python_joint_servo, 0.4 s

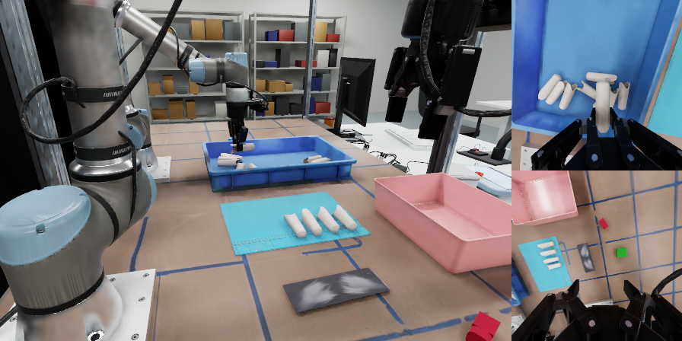R joints 65 -89 86 -83 -91 -13, 496 -461 350, -7 1 -100, -21 -98 0, 87. L joints -90 -83 -130 -57 90 -14, 377 240 118, 0 0 -100, 23 -97 0, 29. Camera 213 -791 448, 20 90 -37, 98 -22 1
right.servo_j([1.137, -1.553, 1.496, -1.456, -1.583, -0.228])
right.gripper.move(0.087)
left.servo_j([-1.578, -1.449, -2.267, -0.988, 1.578, -0.245])
left.gripper.move(0.029)

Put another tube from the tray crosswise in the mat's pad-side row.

left.servo_j([-1.617, -1.436, -2.212, -1.061, 1.579, -0.271])
left.gripper.move(0.000)
